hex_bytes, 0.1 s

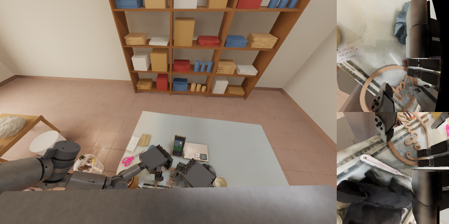R 95 820 151, -16 98 -10, -1 -10 -100, 91, tips -105 -28 156, -156 -123 150, -136 -146 145, -51 -80 42, -34 -101 42. L -47 801 214, 1 95 -32, 15 32 94, 67, tips -108 46 148, -133 115 147, -113 137 145, -47 84 41, -28 104 40. Base. Camera 840, -1 74 68, 100 1 0

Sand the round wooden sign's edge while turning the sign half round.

80080080080080080073680080080080080080080080080080080080080080080080D7F57F880E7FC7DF9C8800800800800800800800800800800800800800800800800800800
